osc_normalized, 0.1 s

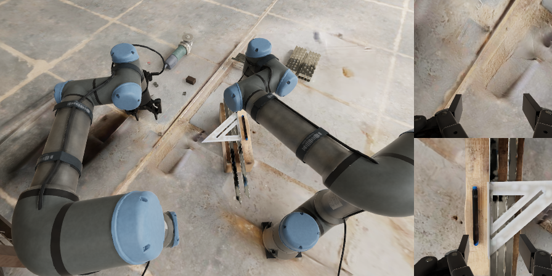R 480 -170 264, 0 0 -100, -3 100 0, 59. L 437 233 279, 0 0 -100, 4 -100 0, 70. Camera -115 11 1007, 53 -2 -85, -3 -100 1

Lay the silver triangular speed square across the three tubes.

[-0.004, 0.001, 0.083, 0.000, 0.000, 0.000, -0.88, 0.000, 0.000, 0.000, 0.000, 0.000, 0.000, -0.60]
